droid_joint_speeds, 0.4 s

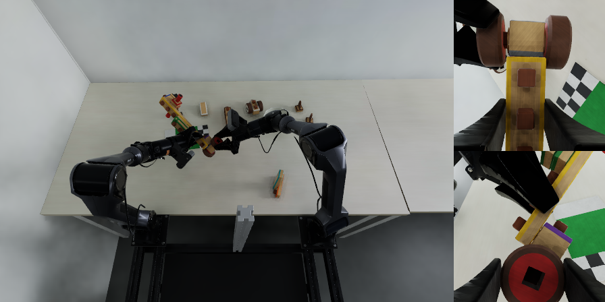R joints 28 119 -70 82 60 -114, 308 61 139, -11 88 -46, 98 1 -21, 51. L joints -4 87 -28 76 -39 60, 316 144 145, 56 -63 -54, -17 55 -82, 31. Camera -170 16 934, 48 1 -88, 2 -100 0

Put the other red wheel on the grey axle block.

[0.02, -0.02, 0.07, 0.04, -0.08, -0.06, 0.90, 0.00, -0.02, -0.02, -0.02, -0.06, -0.04, 1.00]
